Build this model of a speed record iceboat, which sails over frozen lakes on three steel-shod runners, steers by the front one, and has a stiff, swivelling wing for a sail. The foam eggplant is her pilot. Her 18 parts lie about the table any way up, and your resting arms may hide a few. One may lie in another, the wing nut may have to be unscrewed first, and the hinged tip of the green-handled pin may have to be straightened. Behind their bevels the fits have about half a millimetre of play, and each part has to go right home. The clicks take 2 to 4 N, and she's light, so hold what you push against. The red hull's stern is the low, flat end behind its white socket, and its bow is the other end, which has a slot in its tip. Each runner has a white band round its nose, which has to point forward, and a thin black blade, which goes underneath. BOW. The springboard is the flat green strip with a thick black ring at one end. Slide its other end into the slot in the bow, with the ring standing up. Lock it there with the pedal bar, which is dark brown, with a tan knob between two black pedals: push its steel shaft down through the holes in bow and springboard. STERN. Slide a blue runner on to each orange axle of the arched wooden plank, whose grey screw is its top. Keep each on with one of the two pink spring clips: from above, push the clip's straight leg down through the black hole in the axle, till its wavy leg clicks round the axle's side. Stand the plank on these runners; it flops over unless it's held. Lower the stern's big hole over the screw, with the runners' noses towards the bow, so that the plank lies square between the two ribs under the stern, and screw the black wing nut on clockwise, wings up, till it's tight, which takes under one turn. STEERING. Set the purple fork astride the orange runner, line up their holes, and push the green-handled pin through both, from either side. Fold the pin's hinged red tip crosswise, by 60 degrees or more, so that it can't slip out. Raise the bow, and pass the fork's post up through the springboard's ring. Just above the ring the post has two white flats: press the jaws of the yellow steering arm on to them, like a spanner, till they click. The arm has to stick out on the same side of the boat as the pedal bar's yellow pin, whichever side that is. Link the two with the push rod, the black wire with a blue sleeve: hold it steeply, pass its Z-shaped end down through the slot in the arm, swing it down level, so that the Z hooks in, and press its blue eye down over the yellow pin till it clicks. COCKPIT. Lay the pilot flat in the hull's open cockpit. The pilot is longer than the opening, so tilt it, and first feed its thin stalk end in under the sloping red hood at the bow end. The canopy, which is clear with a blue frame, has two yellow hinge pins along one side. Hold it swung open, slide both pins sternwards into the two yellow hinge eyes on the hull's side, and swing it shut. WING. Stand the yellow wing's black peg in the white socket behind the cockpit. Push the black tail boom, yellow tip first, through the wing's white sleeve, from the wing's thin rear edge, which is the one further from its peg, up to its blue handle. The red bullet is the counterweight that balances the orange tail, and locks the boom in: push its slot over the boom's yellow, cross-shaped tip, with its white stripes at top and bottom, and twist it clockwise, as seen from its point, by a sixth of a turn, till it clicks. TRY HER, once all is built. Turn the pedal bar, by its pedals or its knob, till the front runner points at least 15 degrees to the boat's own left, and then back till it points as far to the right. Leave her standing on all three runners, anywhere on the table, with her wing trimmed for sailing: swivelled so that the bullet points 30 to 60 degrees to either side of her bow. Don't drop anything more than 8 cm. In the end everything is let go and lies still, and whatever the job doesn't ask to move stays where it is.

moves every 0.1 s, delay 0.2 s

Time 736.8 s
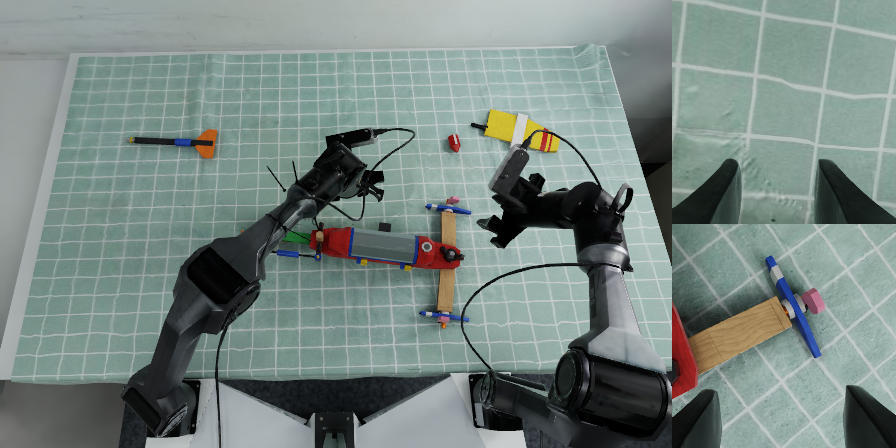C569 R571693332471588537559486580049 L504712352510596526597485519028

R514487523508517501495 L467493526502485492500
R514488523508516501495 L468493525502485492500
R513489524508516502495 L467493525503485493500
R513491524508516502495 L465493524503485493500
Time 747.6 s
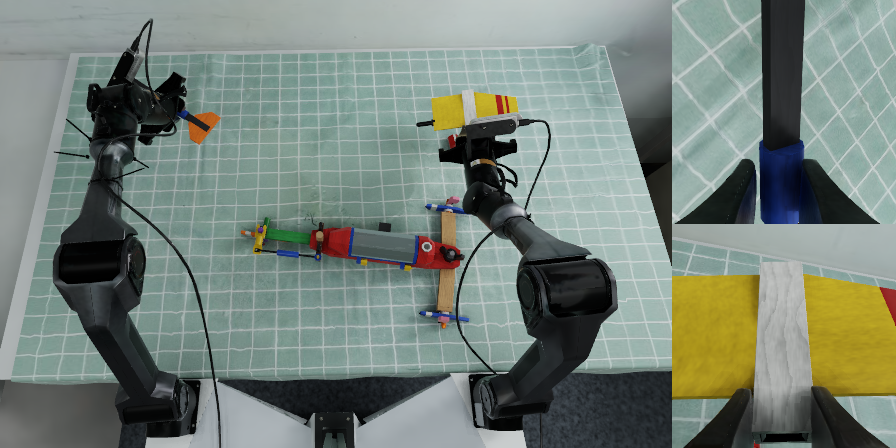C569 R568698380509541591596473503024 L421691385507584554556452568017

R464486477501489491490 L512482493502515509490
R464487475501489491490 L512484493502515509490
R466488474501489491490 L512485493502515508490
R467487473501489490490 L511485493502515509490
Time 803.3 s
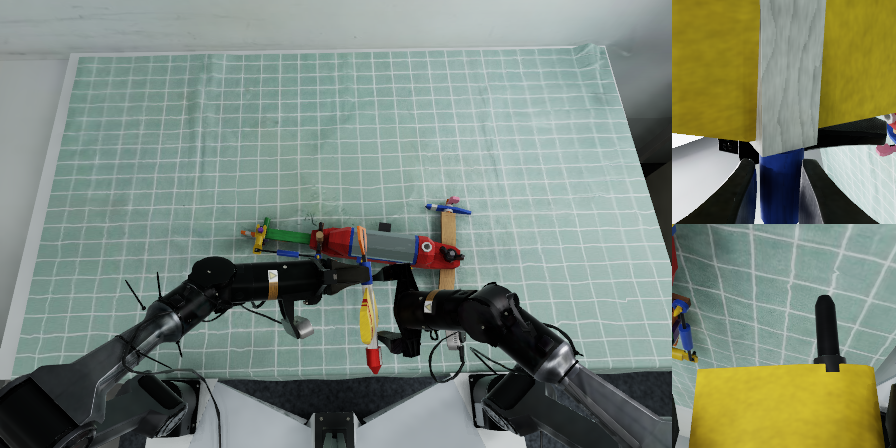C569 R515691286442580518510529405087 L512672296595528516469592523017

R497502499
R498501499
R498501499
R498500499
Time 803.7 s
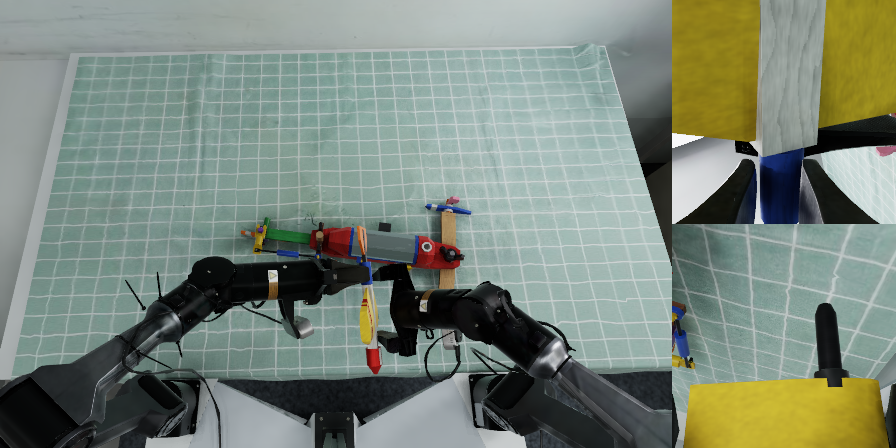C569 R514693286443580517510528405087 L512672296595528516469592523017

R498500499
hold
R499500499499500500476
R499500499500500500476
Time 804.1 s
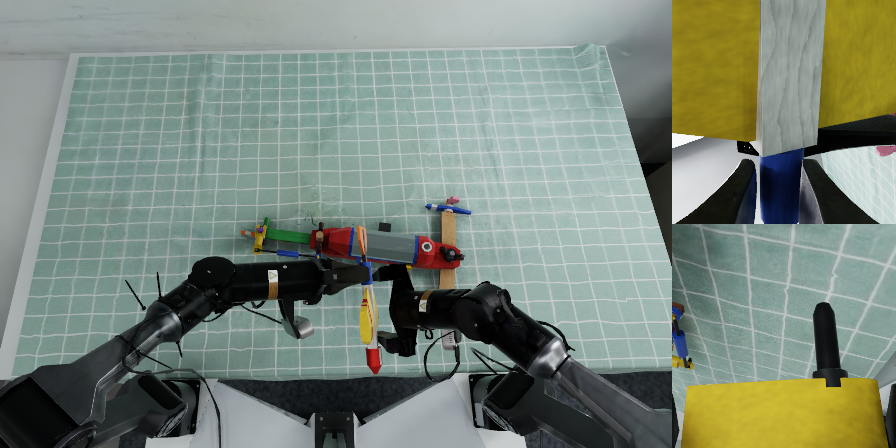C569 R514694286443580517510527404087 L512672296595528516469592523017

R500500500500500500488
R500499500500500500488
R500499500500500500488
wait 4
L500500500500500500517
L500500500500500500517
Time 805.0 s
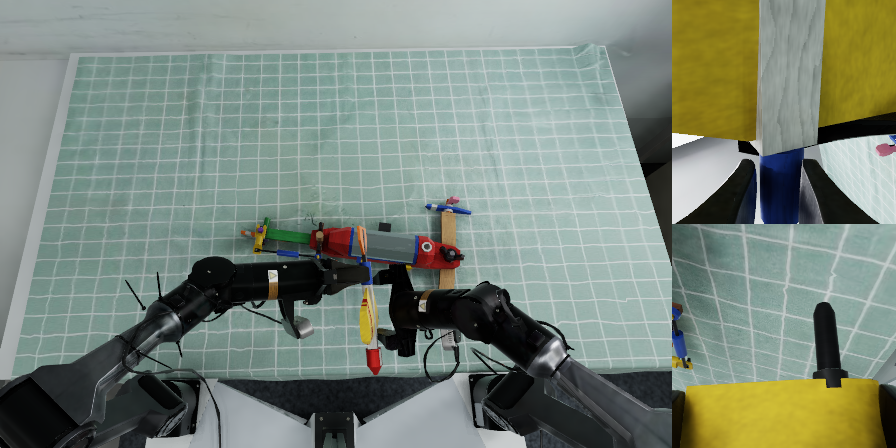C569 R514694286443580517510527404077 L512672296595528516469592523017

L500500500500500500511
hold
hold
hold
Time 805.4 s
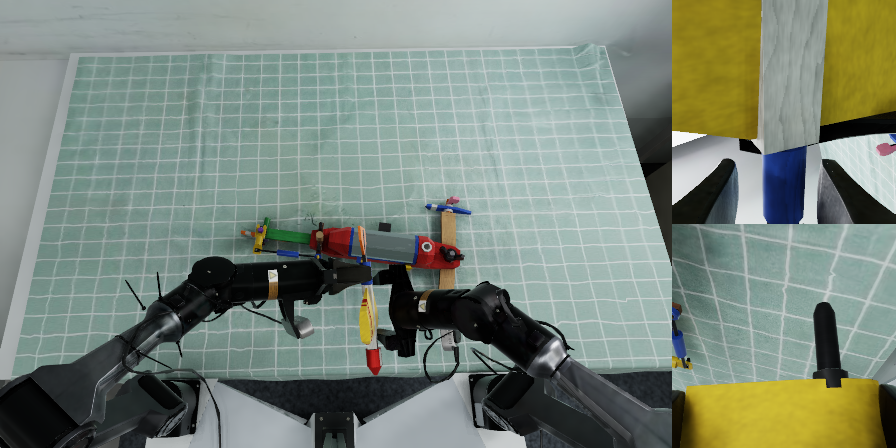C569 R514694286443580517509527404077 L512672296595528516469592522033

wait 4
R503498507500504501490 L494499499
R506497513499508502490 L489498499
R512492524498515504490 L478496499499500500500
R517488532497520505490 L468495498497499501500
R521485535497523506490 L474500508491496502500
R524483535497523507490 L485505518486493503500
R516488523497516505490 L493505516489494502500
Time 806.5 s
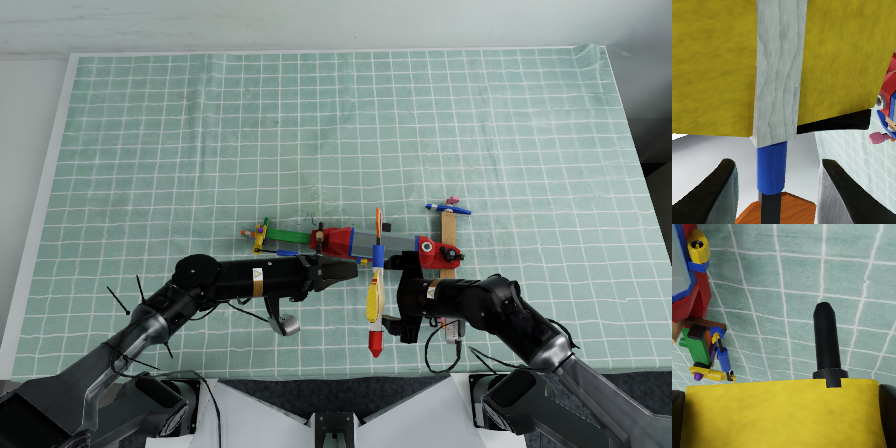C569 R519691296444579526490525404077 L504671297594529518468593518033

R517488521498515506490 L505505523488493501500
R520488523498518506490 L513508531485491500500
R517490519499515505490 L512508528487492500500
R518490519499515506490 L516510527486491499500
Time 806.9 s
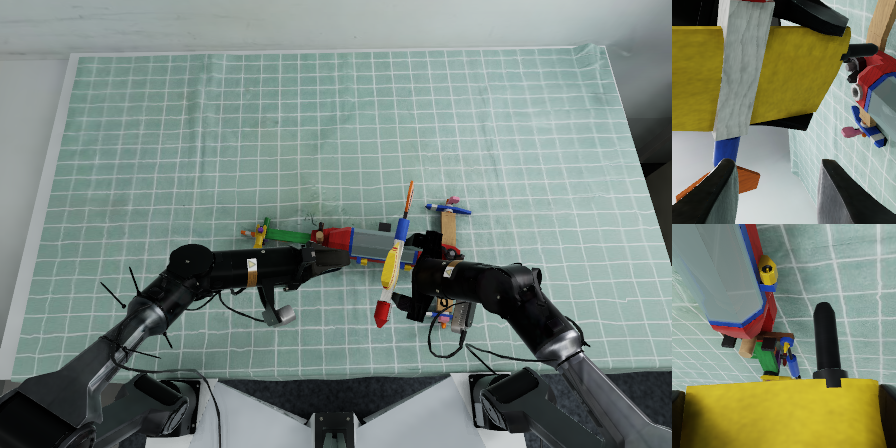C569 R526688304447577534470521407077 L504673304592533520466594502033

R520490520499516507490 L522511528485491498500
R518490518499515506490 L520510526487492498500
R518492518499515506490 L523512525486491498500
R520495518498516507490 L526514525485491498500
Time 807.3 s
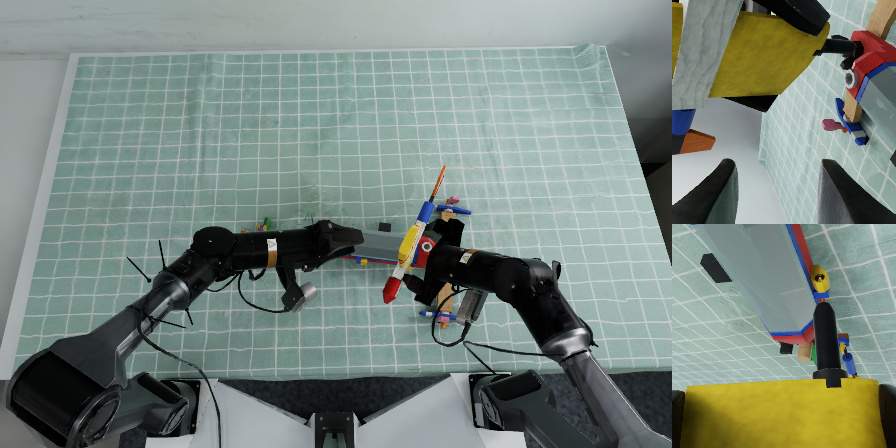C569 R532686310449575542454517413077 L511677313591536522467593484033

R519497517498515507490 L526514523486492498500
R518501517498515507490 L528517521486492498500
R517505516498515507490 L530519517486493497500
R517507516498515507490 L530518515487493497500
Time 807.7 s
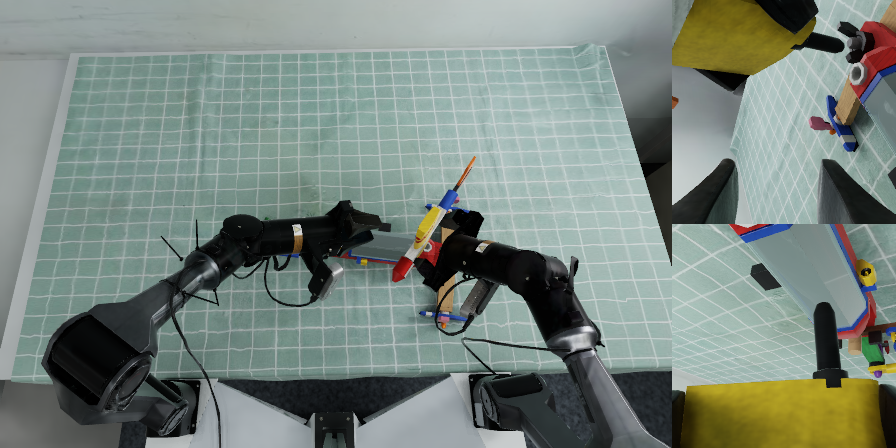C569 R538685315452574548440512421077 L519683320589538524470590468033

R514507512499512505490 L522513512490494497500
R513511510498511505490 L518508508493496497500
R512515509498511504490 L516505505495497496500
R512516508498511504490 L515504503496498496500
